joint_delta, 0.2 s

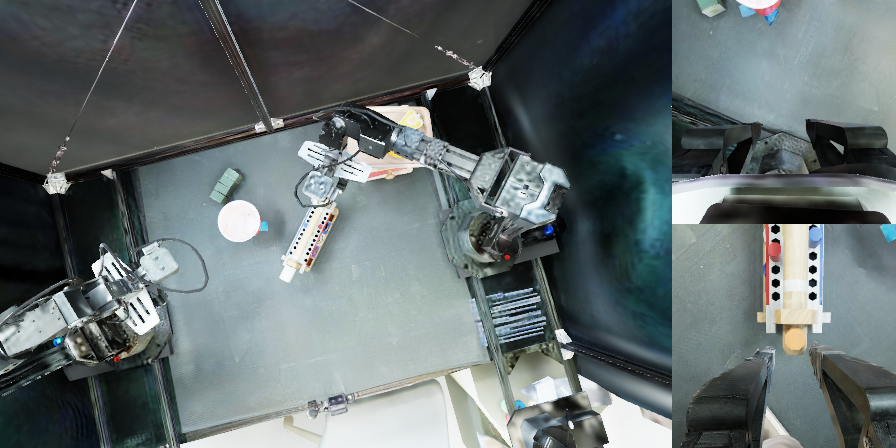R joints -43 12 1 28 81 -98, 195 -109 170, -39 26 -89, 62 78 -5, 20. L joints 19 -32 27 1 89 -5, 74 279 253, 4 -9 -99, -92 -39 0, 39. Camera 41 -83 1002, 9 -3 -100, -25 -97 0

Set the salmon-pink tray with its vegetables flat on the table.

R482454488478506540501 L500500500500500500501
